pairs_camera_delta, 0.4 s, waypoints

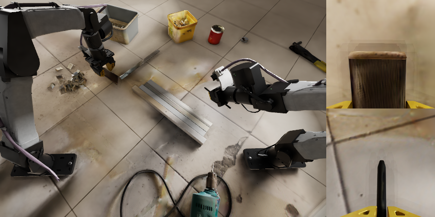R 208 -67 609, -36 -16 92, 85 -46 25, 6. L -266 -173 677, -4 52 85, 62 -66 43, 34. Camera 552, 1 -48 -88

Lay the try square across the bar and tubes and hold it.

R: position x=+34 y=-6 z=+32 rotation rx=+5.0 ry=-6.8 rz=-4.3 grip=-6 | L: position x=-40 y=-38 z=+27 rotation rx=+2.2 ry=+2.8 rz=+0.9 grip=-34
